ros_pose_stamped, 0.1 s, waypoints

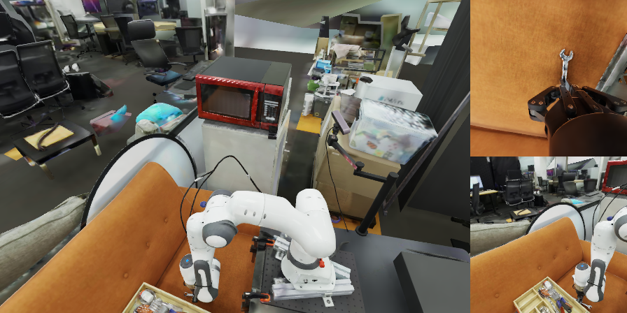R 452 67 56, -8 0 -100, -8 100 1, 11. Camera 166 554 1416, 16 -77 -62, -98 -20 0
pose: {position: {x: 0.4525, y: 0.0672, z: 0.0557}, orientation: {x: 0.039, y: -0.999, z: -0.003, w: 0.038}}
gripper: {position: 0.0113}

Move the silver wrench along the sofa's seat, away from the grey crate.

pose: {position: {x: 0.4501, y: 0.0576, z: 0.0915}, orientation: {x: 0.039, y: -0.998, z: 0.005, w: 0.046}}
gripper: {position: 0.0000}
